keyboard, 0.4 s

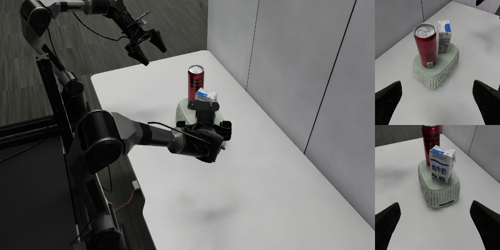R 41 682 759, -2 49 87, 100 2 1, 99. L -116 640 1076, 65 63 -42, -53 -2 -85, 98. Camera 912, 0 67 75, 100 0 0

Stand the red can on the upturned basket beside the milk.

L> a5 f1 q1
